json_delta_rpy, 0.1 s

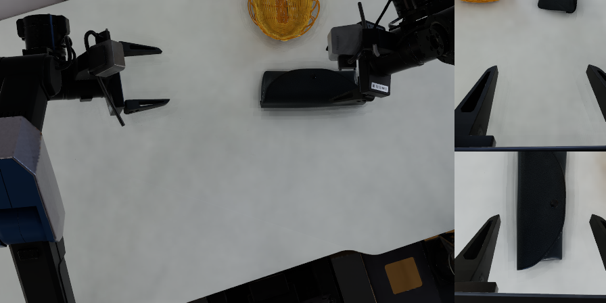R 349 -189 92, 16 57 -81, 96 -27 0, 84. L 434 85 62, -10 -93 -36, -99 11 0, 84. Camera 150 49 857, 16 -5 -99, -29 -96 0

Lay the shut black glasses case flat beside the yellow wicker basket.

{"done": true}
